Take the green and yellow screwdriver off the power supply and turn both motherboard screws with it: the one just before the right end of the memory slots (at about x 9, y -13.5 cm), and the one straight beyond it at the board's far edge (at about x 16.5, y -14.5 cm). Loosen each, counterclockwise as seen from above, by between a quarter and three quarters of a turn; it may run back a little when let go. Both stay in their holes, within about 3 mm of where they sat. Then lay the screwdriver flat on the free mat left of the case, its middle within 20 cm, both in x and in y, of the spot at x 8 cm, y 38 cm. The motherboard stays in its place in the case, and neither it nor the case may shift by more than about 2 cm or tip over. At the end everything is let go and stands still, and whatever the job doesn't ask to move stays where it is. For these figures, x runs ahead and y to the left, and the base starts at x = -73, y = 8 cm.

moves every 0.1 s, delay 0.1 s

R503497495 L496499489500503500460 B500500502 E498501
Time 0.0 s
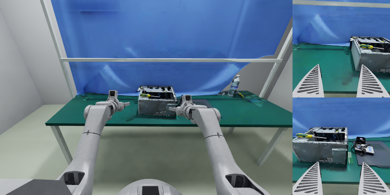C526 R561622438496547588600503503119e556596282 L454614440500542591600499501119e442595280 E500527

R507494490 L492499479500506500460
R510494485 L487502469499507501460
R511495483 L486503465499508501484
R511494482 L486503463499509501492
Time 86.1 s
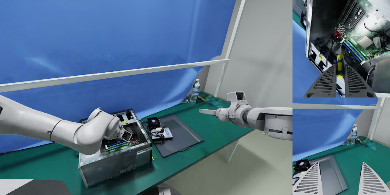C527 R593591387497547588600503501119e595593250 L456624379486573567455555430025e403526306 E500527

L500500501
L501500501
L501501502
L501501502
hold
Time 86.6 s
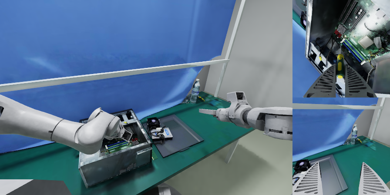C527 R593591387497547588600503501119e595593250 L456624380486573567455555430025e403526306 E500527

L501500502
L501500502
hold
hold
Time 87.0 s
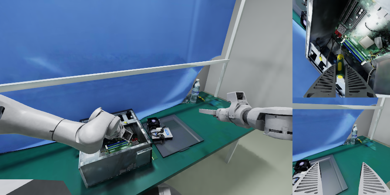C527 R593591387497547588600503501119e595593250 L456624380486573567455555430025e403526306 E500527

hold
hold
hold
hold
L500500501
hold
L500500501
hold
hold
hold
hold
hold
L500500501
hold
L500500501
L500500501
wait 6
L501500501
hold
hold
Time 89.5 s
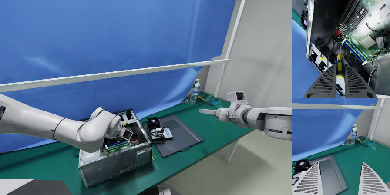C527 R593591387497547588600503501119e595593250 L456624381486573567455555430025e403526306 E500527

L500500501
hold
L501500501
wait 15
L500500501
hold
L501500501
hold
L501500501
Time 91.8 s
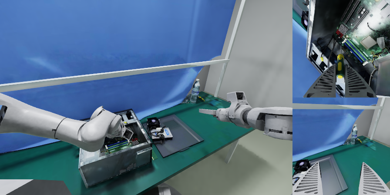C527 R593591387497547588600503501119e595593250 L457624382486573567455555430025e404526307 E500527

L500500502
L501500502
hold
hold
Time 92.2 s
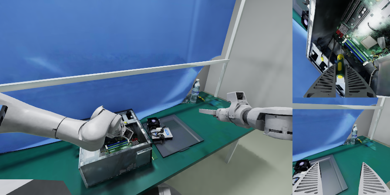C527 R593591387497547588600503501119e595593250 L457624382486573567455555430025e404526307 E500527

hold
hold
hold
hold
L501500501
hold
L501500501
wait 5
L500500501
hold
L501500501
hold
hold
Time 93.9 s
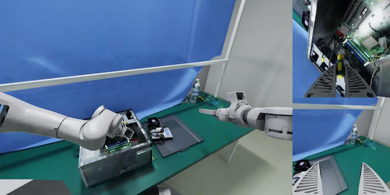C527 R593591387497547588600503501119e595593250 L458624383487573567455555430025e404526307 E500527

L500501501
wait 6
L501500500
hold
L500500501
hold
